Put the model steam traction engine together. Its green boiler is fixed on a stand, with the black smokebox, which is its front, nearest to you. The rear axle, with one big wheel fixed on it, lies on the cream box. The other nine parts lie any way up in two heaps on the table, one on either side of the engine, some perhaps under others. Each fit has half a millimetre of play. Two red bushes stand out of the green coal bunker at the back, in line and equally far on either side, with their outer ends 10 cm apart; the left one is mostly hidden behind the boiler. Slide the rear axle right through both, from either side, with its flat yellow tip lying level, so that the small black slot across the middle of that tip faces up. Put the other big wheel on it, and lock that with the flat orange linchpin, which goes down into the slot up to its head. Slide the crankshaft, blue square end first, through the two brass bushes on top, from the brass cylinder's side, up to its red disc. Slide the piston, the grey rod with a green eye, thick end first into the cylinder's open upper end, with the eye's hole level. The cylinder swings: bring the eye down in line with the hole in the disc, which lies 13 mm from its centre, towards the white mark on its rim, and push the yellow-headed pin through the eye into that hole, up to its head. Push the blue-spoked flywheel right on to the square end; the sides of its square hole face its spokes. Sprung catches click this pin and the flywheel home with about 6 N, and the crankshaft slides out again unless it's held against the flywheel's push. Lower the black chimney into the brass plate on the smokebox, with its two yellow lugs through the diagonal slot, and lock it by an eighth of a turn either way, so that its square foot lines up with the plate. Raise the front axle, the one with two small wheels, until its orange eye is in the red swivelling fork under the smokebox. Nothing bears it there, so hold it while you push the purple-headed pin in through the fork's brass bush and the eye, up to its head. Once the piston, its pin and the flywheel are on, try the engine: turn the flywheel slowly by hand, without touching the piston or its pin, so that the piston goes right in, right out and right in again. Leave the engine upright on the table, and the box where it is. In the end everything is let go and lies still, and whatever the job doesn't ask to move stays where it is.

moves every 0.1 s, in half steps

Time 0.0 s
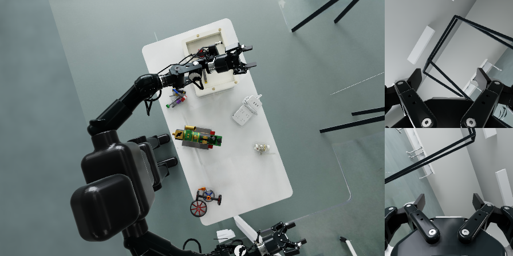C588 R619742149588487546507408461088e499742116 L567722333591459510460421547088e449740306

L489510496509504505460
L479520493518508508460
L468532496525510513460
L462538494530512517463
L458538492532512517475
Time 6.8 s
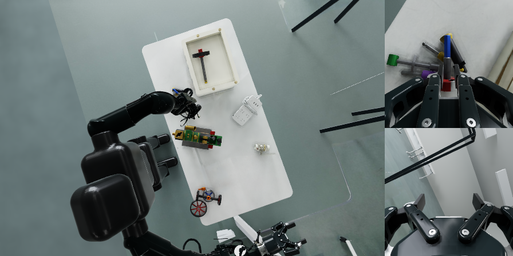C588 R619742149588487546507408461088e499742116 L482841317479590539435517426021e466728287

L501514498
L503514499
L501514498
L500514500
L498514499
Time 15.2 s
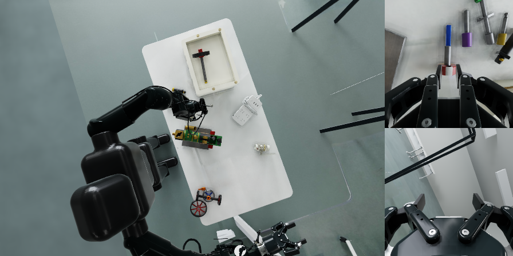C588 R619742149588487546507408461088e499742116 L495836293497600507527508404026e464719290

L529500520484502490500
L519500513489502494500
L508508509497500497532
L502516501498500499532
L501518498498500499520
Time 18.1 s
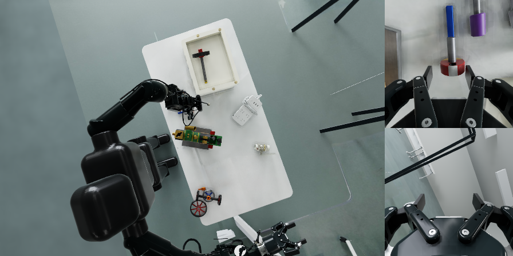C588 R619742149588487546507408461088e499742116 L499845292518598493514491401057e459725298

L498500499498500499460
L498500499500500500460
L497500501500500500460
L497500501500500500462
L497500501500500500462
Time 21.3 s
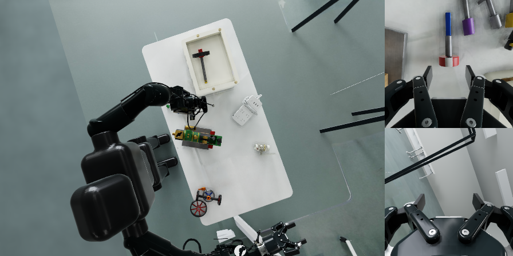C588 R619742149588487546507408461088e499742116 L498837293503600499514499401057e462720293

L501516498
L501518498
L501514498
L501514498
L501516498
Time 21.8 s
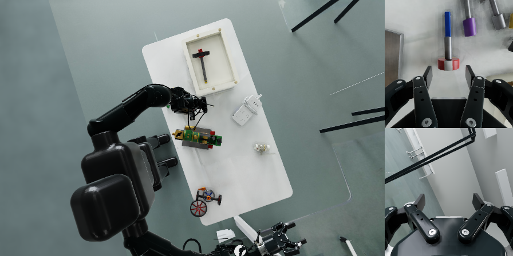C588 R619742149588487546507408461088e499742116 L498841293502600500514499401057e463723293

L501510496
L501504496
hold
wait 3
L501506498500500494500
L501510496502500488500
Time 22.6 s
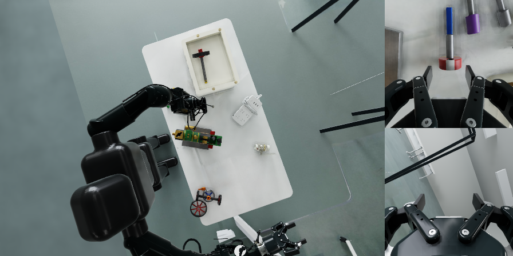C588 R619742149588487546507408461088e499742116 L499842292506600500514499401057e463724293

L494512498501502490500
L496510499501502490500
L496512501
L494514500
L497512501
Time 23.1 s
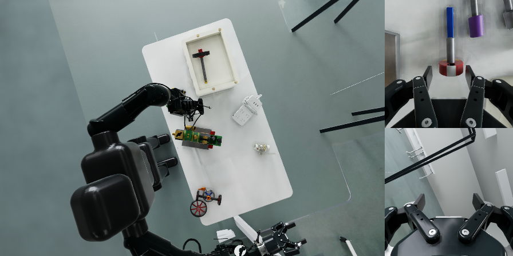C588 R619742149588487546507408461088e499742116 L499845292512599501513499401057e462725294

L500510500
L500506500
hold
L500500500500500500460
L502500501500500500460
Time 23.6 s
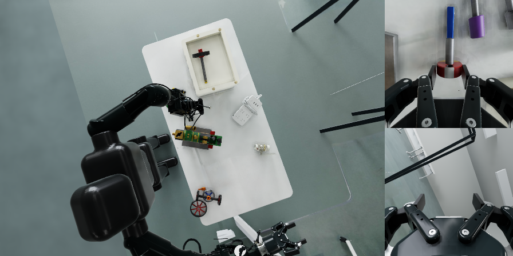C588 R619742149588487546507408461088e499742116 L499846292512599501513499401044e462726294

L500500500500500500460
L500500500500500500460
L500500500500500500460
L500500500500500500460
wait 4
L500472500
L500444500
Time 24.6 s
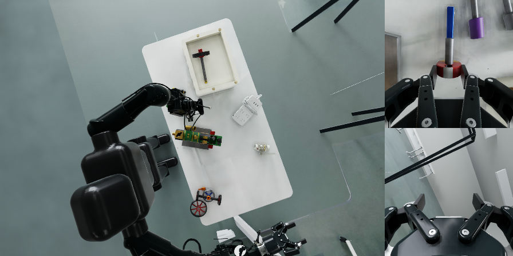C588 R619742149588487546507408461088e499742116 L498843291511599501512499401042e462724294

L512438502494482498490
L517446499489468501490
L520454498489464501490
L526456498490464499490
L528456499487464500490
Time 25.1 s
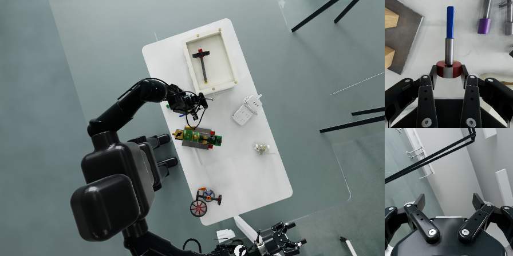C588 R619742149588487546507408461088e499742116 L502831290511599494540490409042e459716297

L530456498487464500490
L532458498490464499490
L531460496490466499490
L531460496487464500490
L531460496487464500490
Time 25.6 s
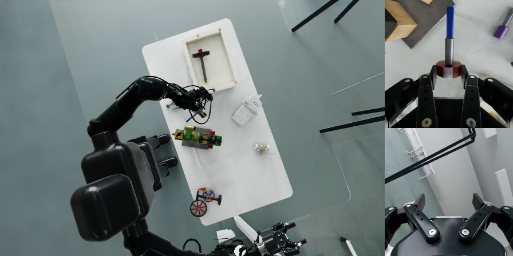C588 R619742149588487546507408461088e499742116 L509821287513598487568482429042e457712298

L531460496490464499490
L532460494490464499490
L532458494487466500490
L533458496487464500490e505480485
L533460496490464499490e507476479
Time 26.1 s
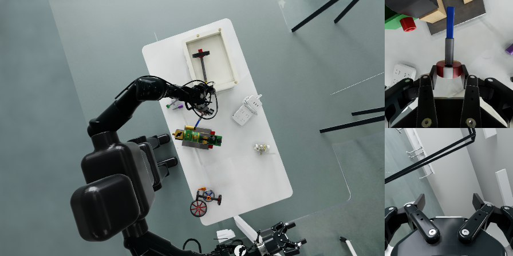C588 R619742149588487546507408461088e499742116 L515812285517597481586476455042e457709297

L532462494492466499490
L528462486489466501490
L529462482487466500490
L518478483492478499490e507482479
L507494485498492499490e511482474
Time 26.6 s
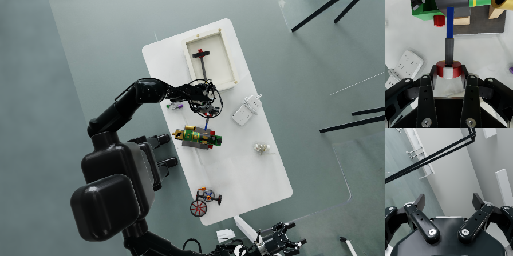C588 R619742149588487546507408461088e499742116 L522804281523595478595473484042e458705294

L498502487
L501500484500498500490
L501500485
L501498484498498499490
L502498488e507488479
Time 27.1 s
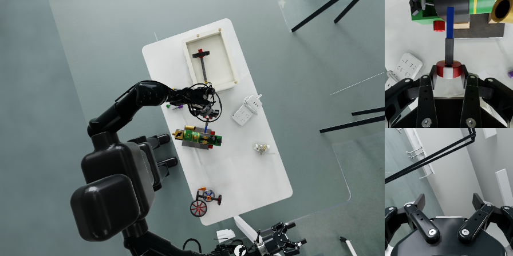C588 R619742149588487546507408461088e499742116 L522805277523595478595474486042e459704291

L504498495e506490481
hold
hold
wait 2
L502494494
L501490490
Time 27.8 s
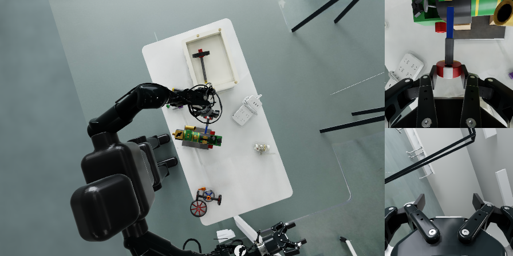C588 R619742149588487546507408461088e499742116 L522804277523595478595474486042e460702289

L501492492
L501496496
hold
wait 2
L500500494497498501490
L497502489
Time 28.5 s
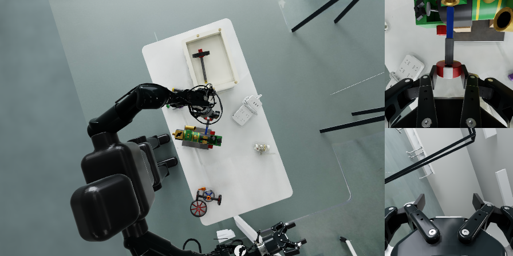C588 R619742149588487546507408461088e499742116 L522803276523595477596474486042e460702288

L499502491
L498502493
L500500494e506492481
L500500494e508490477
L497500495
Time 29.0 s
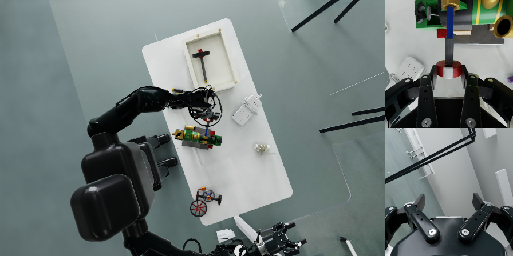C588 R619742149588487546507408461088e499742116 L522804274523595477596474487042e461701286

L497500495
L498500493
L498500493
L498500487
L498500482e507492479
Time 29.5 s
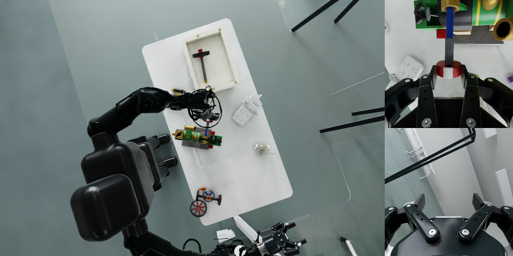C588 R619742149588487546507408461088e499742116 L522804273523595478596474487042e461700284

L497500478e506492477
L496498473
L500500500500500500490
L500500500
L501500504
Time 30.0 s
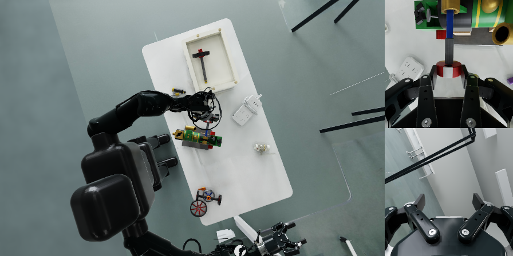C588 R619742149588487546507408461088e499742116 L522804272523595479596474487042e462699282

hold
hold
hold
L500500494498502499490
L498500487498504499490
L498502487497504501490
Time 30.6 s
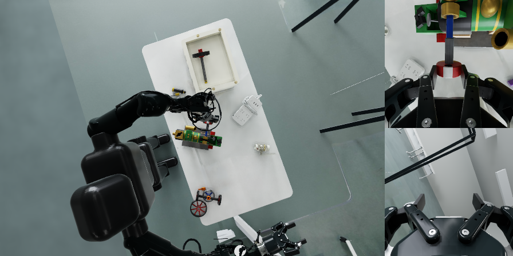C588 R619742149588487546507408461088e499742116 L521803270523595478596474486042e462699281

L498500487
L497500489
L497500491
L498500493
L498500493
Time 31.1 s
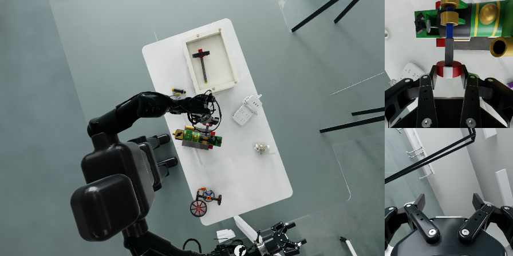C588 R619742149588487546507408461088e499742116 L521803268522595477596474486042e462698281

L498500493e503496486
L498500493e503496486
L497502495
L500502494
L497500491
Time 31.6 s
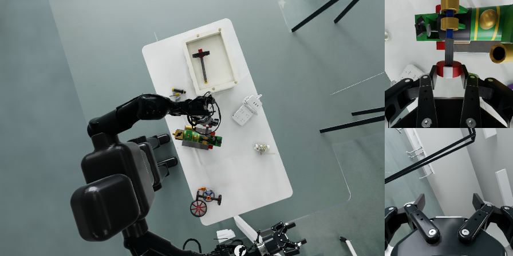C588 R619742149588487546507408461088e499742116 L521804266522595477596474486042e463698278

L498500487
L497500489
L499500491
L499500496
L499500496
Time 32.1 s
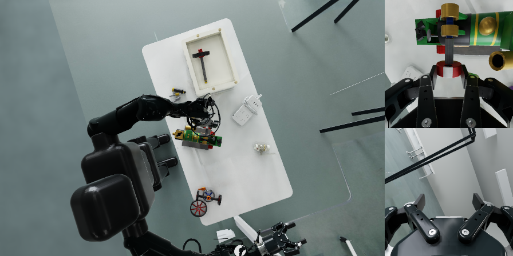C588 R619742149588487546507408461088e499742116 L520804264522595477596474486042e463697277

L501500496
L501498496
L499498497
hold
L496502499
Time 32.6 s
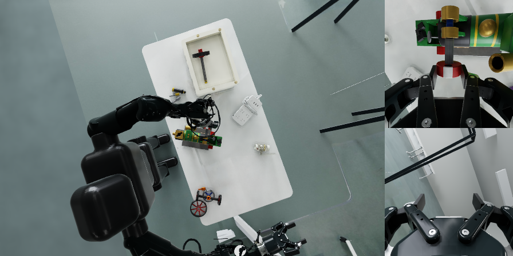C588 R619742149588487546507408461088e499742116 L520803263522595477596474486042e463697277

L497502497
L496502499
L499502497
L501500496
L499500491
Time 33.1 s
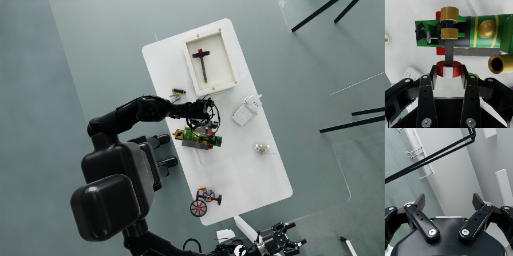C588 R619742149588487546507408461088e499742116 L520804263522595478596474486042e463697277

L499500485
L498500482
L496500475
L500500500500500500490
hold
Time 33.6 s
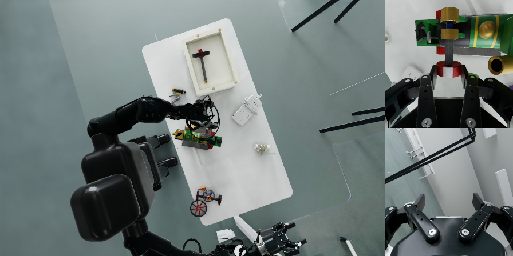C588 R619742149588487546507408461088e499742116 L520803263523595479596474486042e463696276

hold
hold
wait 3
L498500493
L498502487497502501490
L497502484
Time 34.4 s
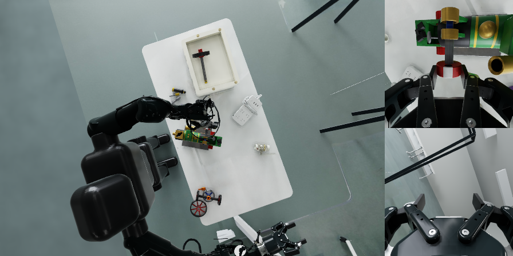C588 R619742149588487546507408461088e499742116 L520803263522595479596475486042e463696276

L497502478
L494502473
L494500468
L494500468494504500490
L500500500500500500490
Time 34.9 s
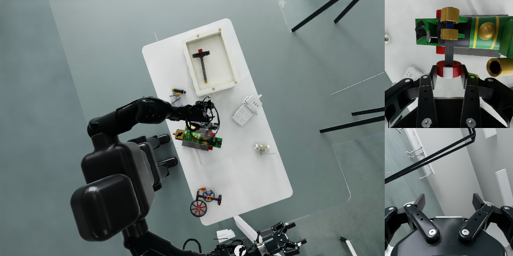C588 R619742149588487546507408461088e499742116 L520803261523595480596474486042e463696275

L500500500
hold
hold
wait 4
L498500493498504499490
L498500487498508499490
